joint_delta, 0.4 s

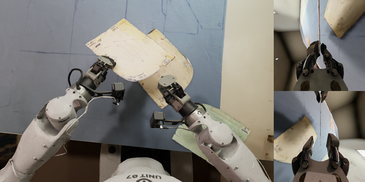R joints -101 -50 65 -129 -131 -16 8, 355 -57 168, 71 65 -27, 46 -15 88, 45. L joints 86 -50 -65 -122 134 -32 -10, 432 128 160, 73 -49 -47, -46 15 -88, 2. Camera 300 -2 865, 4 4 -100, 0 -100 -4

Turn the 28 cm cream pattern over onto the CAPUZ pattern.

R550462472542491488501499 L499499501500500500500498
